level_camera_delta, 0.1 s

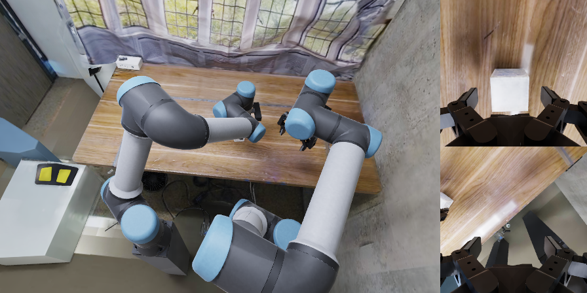R 281 751 494, 0 100 -1, 67 -1 -74, 85. L 124 1007 718, 0 100 0, 6 0 -100, 85. Camera 1067, 2 85 53, 100 -2 0

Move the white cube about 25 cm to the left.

R500500500 L499532499500501500460
